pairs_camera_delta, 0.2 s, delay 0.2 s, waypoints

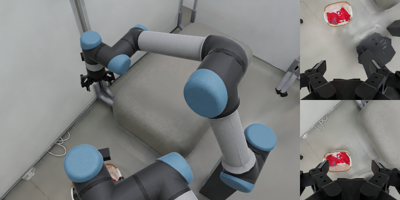R -230 -59 1129, -6 55 84, 94 -24 23, 85. L -137 282 739, -1 55 84, 97 -18 13, 85. Camera 1677, 0 -54 -84

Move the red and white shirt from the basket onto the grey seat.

R: position x=-110 y=+112 z=+82 rotation rx=-0.2 ry=+0.0 rz=+0.0 | L: position x=+0 y=+0 z=+0
